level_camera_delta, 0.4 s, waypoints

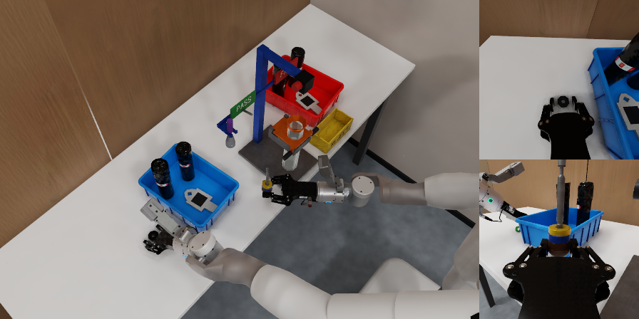R 77 1104 621, -100 1 4, 4 0 100, 30. L -234 1168 510, -64 64 42, 55 0 84, 47. Camera 1183, 0 84 55, 100 0 0

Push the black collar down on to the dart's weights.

R500500500500500500470 L501500501499500500453
